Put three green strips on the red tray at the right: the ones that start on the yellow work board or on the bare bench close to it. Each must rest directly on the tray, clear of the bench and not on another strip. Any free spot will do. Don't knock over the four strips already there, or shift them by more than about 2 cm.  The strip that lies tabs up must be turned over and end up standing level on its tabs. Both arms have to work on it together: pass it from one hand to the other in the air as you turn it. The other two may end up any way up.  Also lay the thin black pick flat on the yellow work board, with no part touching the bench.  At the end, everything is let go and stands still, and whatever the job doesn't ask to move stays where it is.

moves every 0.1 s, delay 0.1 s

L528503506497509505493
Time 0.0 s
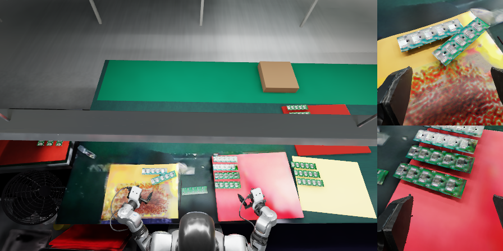C561 R574762293467561572593510535080e568744224 L440763297535558574592496460080e451753234

L556505512493518510493
L574507515491524515489
L576508515491524516491e483491529
L572513510490525516489e482488538
L568519503489527516493
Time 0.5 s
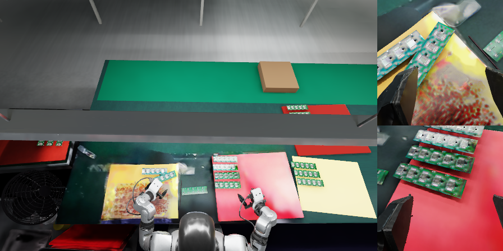C561 R574762293467561572593510535080e568744224 L468765303543573553573506432065e449751243

L561525497488528516492
L553529494487528518494
L549531493487528520491
L547531492488529520493
L546531492488529520492
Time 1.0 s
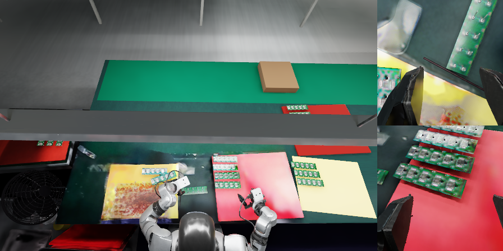C561 R574762293467561572593510535080e568744224 L494776301539590519534505406054e452745262

L546530494489530520494
L528519497493519513500
L508510500497508507500e511491512
L499501503e499494506
L502496505
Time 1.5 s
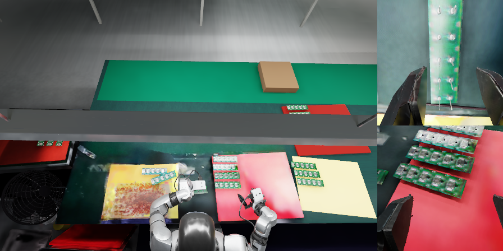C561 R574762293467561572593510535080e568744224 L504785298524597498507497400049e462742272

L503494506
L502493508503499499500
L502495507503499499500
L502496505
L501498503
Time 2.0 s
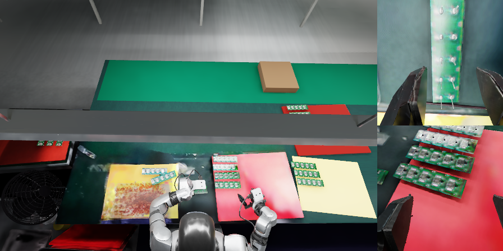C561 R574762293467561572593510535080e568744224 L505784299525597500508498400049e462741273

L501499501
hold
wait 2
L502509500500501500500
L503518501
L503524500499501501494
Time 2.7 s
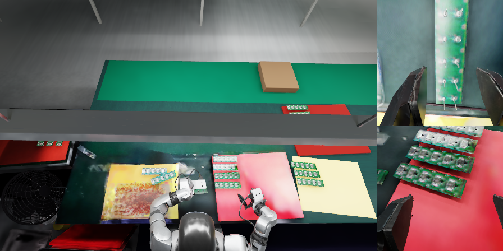C561 R574762293467561572593510535080e568744224 L506786299525597502507500400049e463742273

L503524500499501501494
L502516499499501500489
L500508498499501500491
L500503497499500500494
L499503497
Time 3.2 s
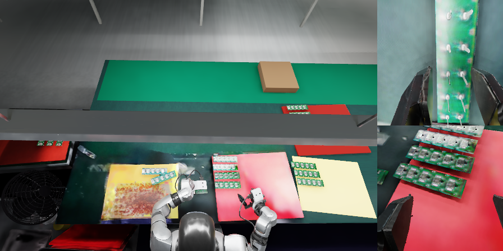C561 R574762293467561572593510535080e568744224 L507791300525597502507500400037e465744271

L499503497
L499503497
L499502497498500500471
L499502498499501500471
L500501498499501500483
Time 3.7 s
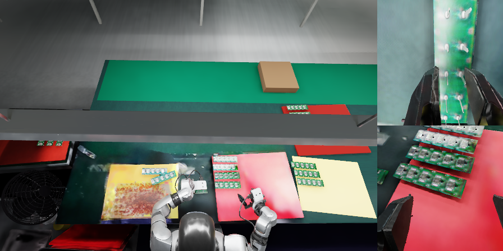C561 R574762293467561572593510535080e568744224 L507791299525597501507499400018e465744271

L500500499500500500491
L499500500500500500491
L500500500500500500491
L500485500503500497490
L501470501507499494490
R487493511499498510500 L503460505504496488490
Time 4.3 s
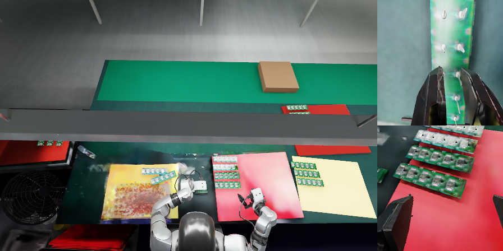C561 R574762293467561572593510535080e568745226 L506788299527596503507502400017e463743271

R474486521498495520500 L504458509500494483490
R464482527497493528500 L504458515492490478490
R463483526496493529500 L505457517487489475490
R463483526496493529500 L505458519483488473490
R463482526496493529500 L504459519482487472490
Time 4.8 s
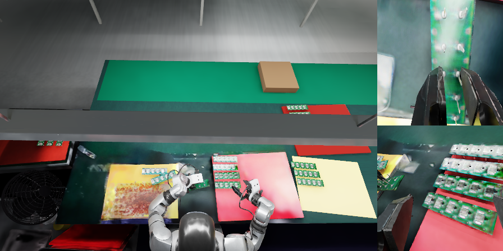C561 R561755305442546568581541541080e568745239 L508771304554584498520485403017e459741273

R462483524496493529500 L504460519481487471490e496487510
R461483523496492530500 L505461518482487472490e496486510
R461484520497492530500 L505464516481487472490
R461485517497492529500 L505467515481487472490
R462485514498492529500e484500518 L503470516480486473490
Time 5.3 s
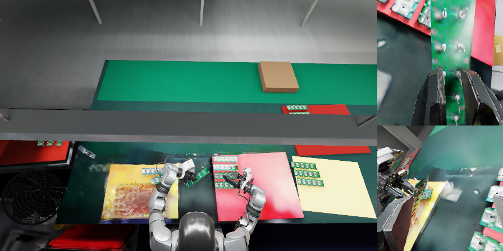C561 R545748316422518560552573545080e563745252 L510757312584554493526449418017e459737276

R463484512498492529500e484499516 L503469516481486473490
R462483512499492529500 L503469516481486473490
R460482513500491529500 L503469516481486473490e502496503
R462481513500492529500 L502469516481486473490e502497503
R463481512500492529500 L502468515481487472490
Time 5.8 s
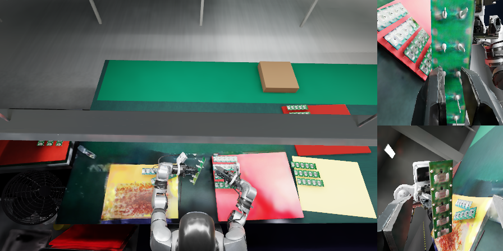C561 R530743321417484553512589545080e555745259 L511746319598518503517419444017e462737277

R475486507501494519500 L502476510488492481490
R488490503502497509500 L501485505495497491490
R494492501503498503500 L501491501
R494491500503498502500 L502493500
R494492500503497501500 L502493500
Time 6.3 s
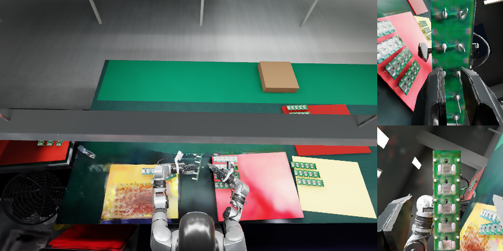C561 R526742323419472551496590544080e551745262 L511742321599504510509411455017e463737277

R494491500503497501500 L503493500
R495493500502498501500 L502495499
R497496500 L501498499
R498498500
R499499500
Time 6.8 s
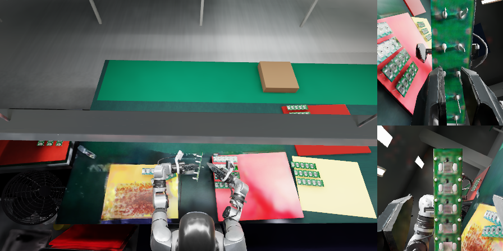C561 R524740323419469549494589546080e549744263 L511740321600503509507411454017e463736277

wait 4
R487493507
R474488513499501499500
R468485516
R471488517
R482494512499502499484
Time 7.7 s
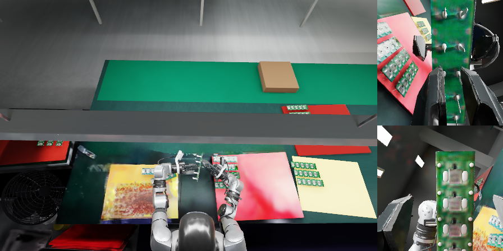C561 R514734329418469549494589546080e544743266 L511740321600503509507412454017e463736277

R492500507499501499484
R498504502499501499460
R499503501499500499465
R499502500500500499479
R499501499500499500490 L499503502
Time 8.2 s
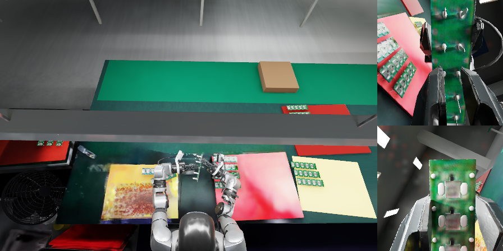C561 R512734331419471551496589545041e541742267 L512740321600502508505412454017e463736277

R499501499500499500490 L499502502
R499501499500499500490 L499502501
L499502501500499501517
L499501501500499501517
L499500501500499500512
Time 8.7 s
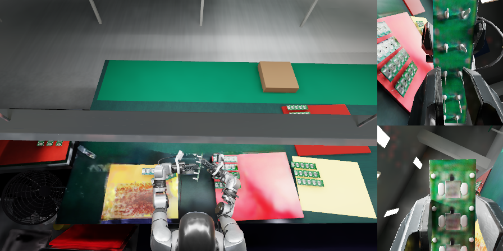C561 R512734330418470549495589546041e542742267 L511741321599504510508412454030e463736277

L500498499
L501498499
L501499499
L501499499
R523509491498501490490 L480501496502502501518
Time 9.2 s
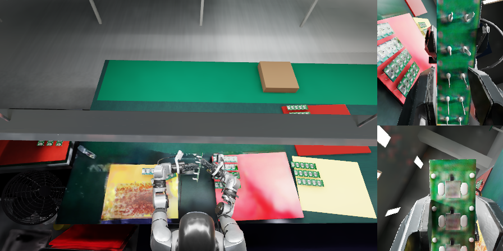C561 R512734330418470550495589545041e544742267 L511740321599504510508412454032e461736277

R544518482497501481490 L459504494504502504518
R556524479496500471490 L449513492508504512511
R552524482496499468490 L453518491512506517500
R551525485495499466490 L455526491516508524500
R551526487494499466490 L455531491518508527500e469486487
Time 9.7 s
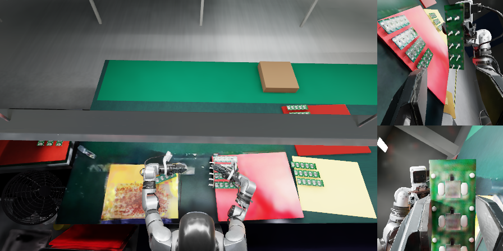C561 R534744323414509551533586540041e559740263 L491745319598521506520422441049e449732274

R553527488493500465490 L454534491520508529500e470487485
R554528489493501464490 L454533491521509528500
R559530487494501464490 L452536492521510527500
R562530486494501464490 L445540494521509528500
R568532483495501464490 L439544494521508528500
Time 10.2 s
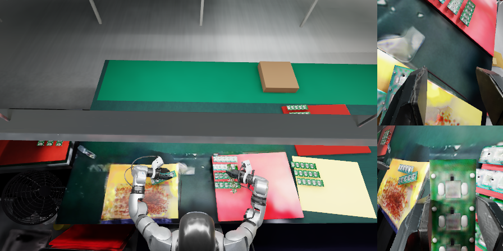C561 R558756317433558546574559533041e574732258 L469762314581558505537455418049e439730267

R571533481495502464490 L436546494521507528500
R574534480496502464490 L434546494522507529500
R576534480496502464490 L433545494522507529500
R569534483497501468490 L454527498515504519500
R562534485498501472490 L475510500508501509500
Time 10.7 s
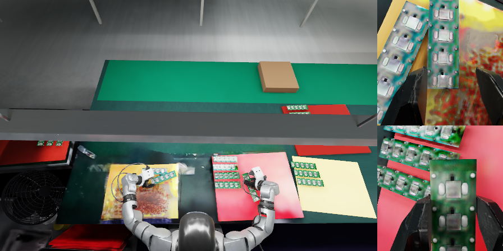C561 R586772308471588539594518530041e580729252 L445782311556581517536495407049e435731261

R545531490499502480490 L489501500503499503500
R532529493500502487490 L492500501
R519517495500502493490 L492499501
R515506497500502496490 L492499500
R510498499501502498490 L495499501
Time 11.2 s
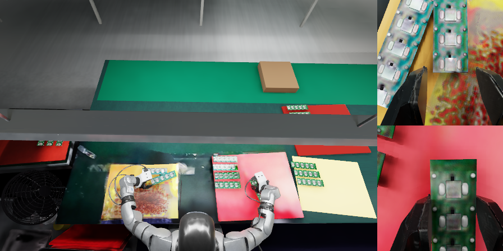C561 R596783305486592537595502531041e579730251 L443782311554582519536498407049e435731260

R509498498 L497500500
R508497498 L498500500
R508498498
R507498498
R505498499
